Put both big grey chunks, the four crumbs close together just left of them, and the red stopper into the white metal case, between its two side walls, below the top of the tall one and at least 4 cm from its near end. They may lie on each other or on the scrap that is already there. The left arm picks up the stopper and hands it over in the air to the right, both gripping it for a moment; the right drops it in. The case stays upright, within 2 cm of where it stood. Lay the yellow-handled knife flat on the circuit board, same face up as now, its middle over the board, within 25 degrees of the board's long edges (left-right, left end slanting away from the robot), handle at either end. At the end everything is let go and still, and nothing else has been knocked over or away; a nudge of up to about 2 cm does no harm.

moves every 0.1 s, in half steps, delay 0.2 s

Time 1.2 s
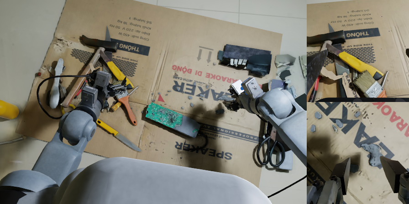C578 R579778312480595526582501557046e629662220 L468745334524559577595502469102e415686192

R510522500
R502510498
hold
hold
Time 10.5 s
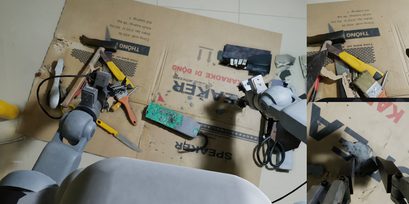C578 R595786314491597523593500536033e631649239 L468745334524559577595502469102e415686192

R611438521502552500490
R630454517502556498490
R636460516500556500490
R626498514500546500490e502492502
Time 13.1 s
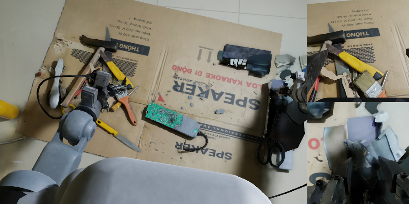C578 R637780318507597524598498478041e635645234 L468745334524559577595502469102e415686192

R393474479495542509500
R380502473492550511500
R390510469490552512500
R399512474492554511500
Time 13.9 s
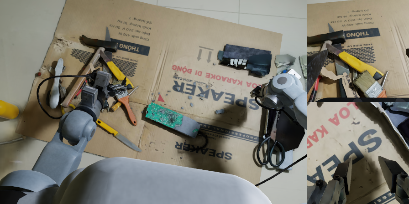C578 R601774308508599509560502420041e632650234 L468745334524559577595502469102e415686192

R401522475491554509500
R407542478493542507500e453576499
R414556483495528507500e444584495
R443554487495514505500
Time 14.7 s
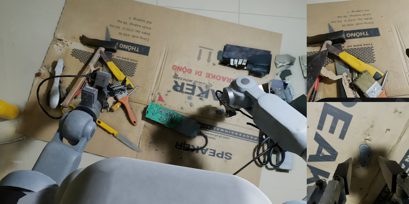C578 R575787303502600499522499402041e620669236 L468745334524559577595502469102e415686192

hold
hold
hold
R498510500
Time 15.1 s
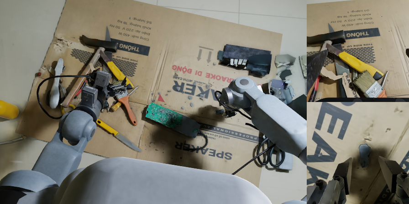C578 R575787303502600499522499402041e619671236 L468745334524559577595502469102e415686192

R498522502
R500526502
R500524500
R500518500e486518490
R500514498e488518488
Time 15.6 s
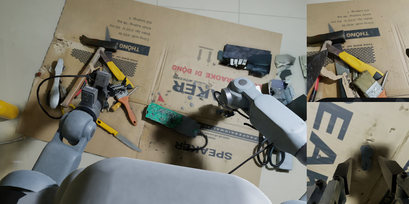C578 R574791303501600499522499402041e617672236 L468745334524559577595502469102e415686192

R500508498500502502460
R500502500500502500460
R500500500500500500470
R500500500500500500484
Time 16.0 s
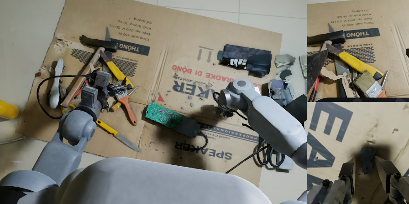C578 R574793303501600499522499402017e616675235 L468745334524559577595502469102e415686192

R500500500500500500484
R500500500500500500484
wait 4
R502480500
R504460501
R528428512502490500490
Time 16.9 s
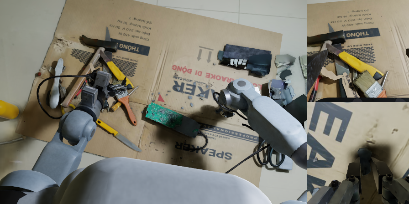C578 R574793303502600499522499402017e616674235 L468745334524559577595502469102e415686192

R552408522506482497490
R584426531509462492490e547450478
R595452535511444490490e541454477
R602470530511442490490
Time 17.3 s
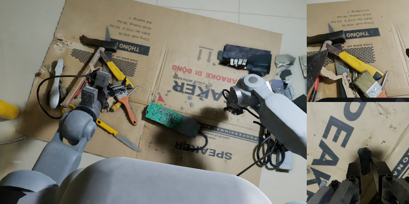C578 R584778306504600502537500407017e624666232 L468745334524559577595502469102e415686192

R608472531512442488490
R608476529510440488490
R608478527510440488490
R612476529510442488490
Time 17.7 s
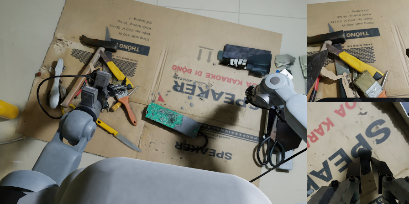C578 R605773311508599513574503433017e631656228 L468745334524559577595502469102e415686192

R613476524510444488490
R614502526507460491490
R615528524503476493490
R578552516501492496490
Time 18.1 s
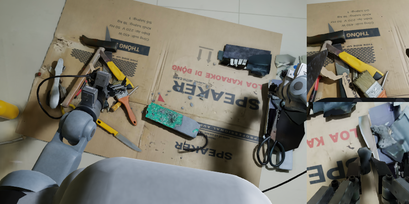C578 R626770317508597524594500466017e635649226 L468745334524559577595502469102e415686192

R543560505
R508552501
R506540497
R506518499500500500514e497498517
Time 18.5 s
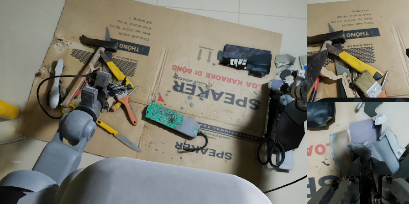C578 R636781320508597525595499470017e633651229 L468745334524559577595502469102e415686192

R500508498500500500509e500492512
R502498502500500500507
R505496503
R502496502
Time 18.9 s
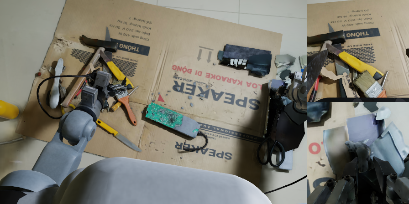C578 R636783319508597524595499470024e633652231 L468745334524559577595502469102e415686192

hold
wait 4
R500482502
R498464500
R476438504
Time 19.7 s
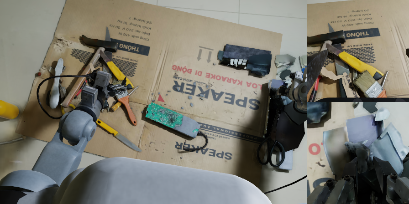C578 R636783319508597524595499470025e633651231 L468745334524559577595502469102e415686192

R450422506
R404448509
R374480508e496502513
R354506501500500502512e486522527
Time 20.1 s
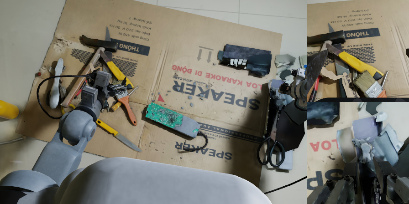C578 R631771319510597524595498469025e635647228 L468745334524559577595502469102e415686192

R356512499500502502512
R358516501500502502509
R360518496
R360516498500502502500
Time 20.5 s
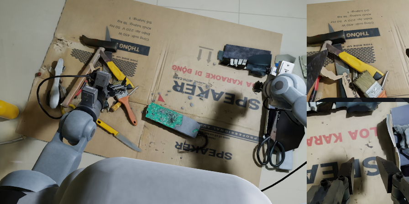C578 R606771320510596524594498467035e633651232 L468745334524559577595502469102e415686192

R364518496
R364524496500502502500
R366528497498504502500e434574529
R386544498e431574521
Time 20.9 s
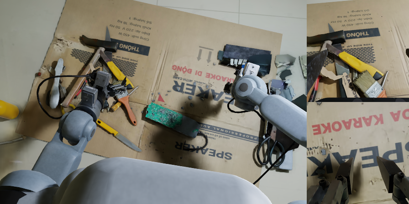C578 R579774320511596524594498465036e625661239 L468745334524559577595502469102e415686192

R411558502
R453556499
R473544498
R494524499
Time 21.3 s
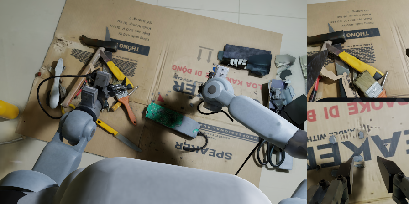C578 R558783320510597524593500464036e613673245 L468745334524559577595502469102e415686192

R498510498
hold
hold
hold
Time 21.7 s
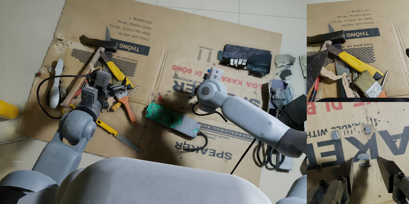C578 R556787320510597523593499464036e609675246 L468745334524559577595502469102e415686192

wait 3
R498512500
R496524501
R498530498
R502526498
R504520499
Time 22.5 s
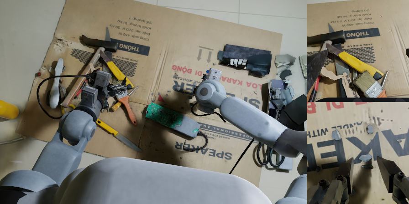C578 R555790320510597524593499464036e608676246 L468745334524559577595502469102e415686192

R502516500
R500508500500500500478
R500504498500500500478
R501500496500500500483
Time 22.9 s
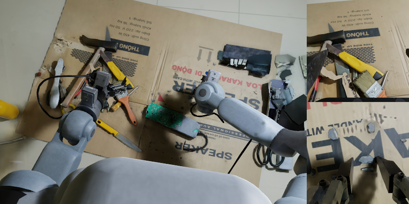C578 R555793321510597524593499464031e606678246 L468745334524559577595502469102e415686192

R501498496500500500493
R501498496500500500493
R502500498500500500493
hold
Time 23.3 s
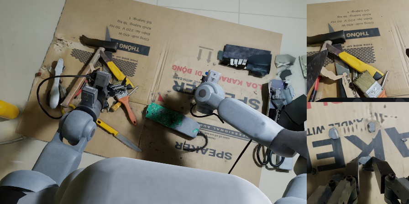C578 R555793320510597524593500464021e606678246 L468745334524559577595502469102e415686192

hold
hold
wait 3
R502480500500500500480
R504462499
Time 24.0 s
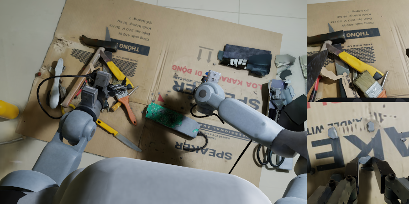C578 R556793320510597524593499464021e608677246 L468745334524559577595502469102e415686192

R524432500
R543412501
R585426500
R607448495502496500490
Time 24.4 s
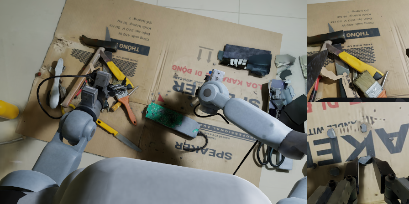C578 R559785319510597523593499464021e612673244 L468745334524559577595502469102e415686192

R630466487e563450437
R630472489500496500490e555450438
R630476487
R635478484500496500490
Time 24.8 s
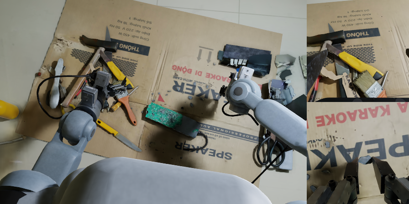C578 R584775317509597524594499466021e627661233 L468745334524559577595502469102e415686192

R636476486
R638476490500498498490
R636480490
R640482490502498498490
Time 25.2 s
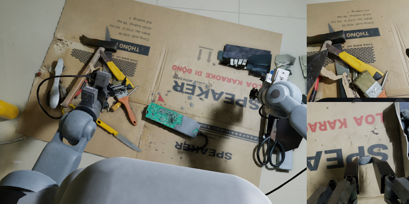C578 R610771313508597524595500470021e635650224 L468745334524559577595502469102e415686192

R618520489
R596558491
R547576490
R523570492
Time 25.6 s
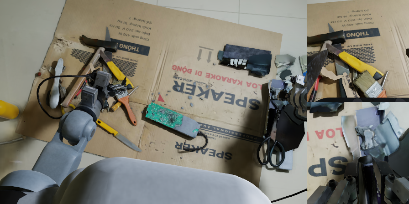C578 R633774312508596526596500471021e637646221 L468745334524559577595502469102e415686192

R504550497
R502534498
R504516499500502500514e497500517
R500506502500500500509e500496514
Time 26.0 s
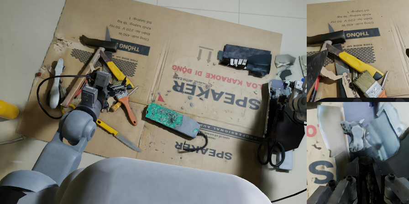C578 R635784311508596525596499471021e635650224 L468745334524559577595502469102e415686192

R501500504500500500508
R503498506
hold
R498498502
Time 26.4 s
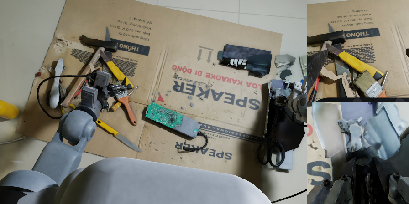C578 R636785310509597525595499470029e634650225 L468745334524559577595502469102e415686192

R496498503
R497498505
R499498504
hold
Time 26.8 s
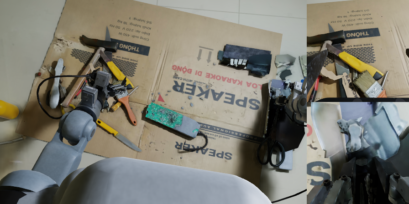C578 R636785310508597525595499470029e635650225 L468745334524559577595502469102e415686192

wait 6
R500482500
R500464500
R484432503
R466412503
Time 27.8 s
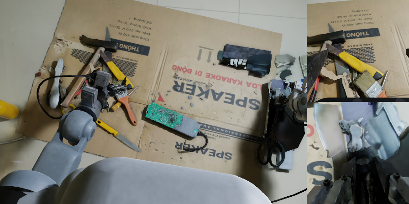C578 R635783311508597524595499470029e635649225 L468745334524559577595502469102e415686192

R417434511500496500500
R381466515502494500500
R352496512501492504500
R355508507501490504500
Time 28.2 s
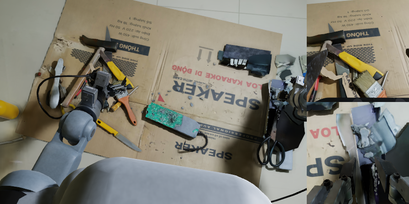C578 R627770311510597524595497469029e637644222 L468745334524559577595502469102e415686192

R359514507500490502500
R361516504500492502500
R359514505500492502500
R361514504498492502500
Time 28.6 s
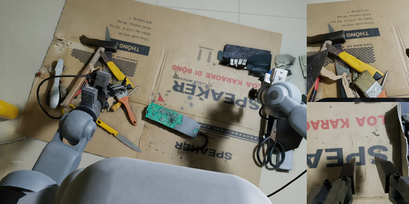C578 R600771314508596525597498475029e633652228 L468745334524559577595502469102e415686192

R361516504498492502500
R365516506500492502500
R367520503500492500500
R369524505500492500500
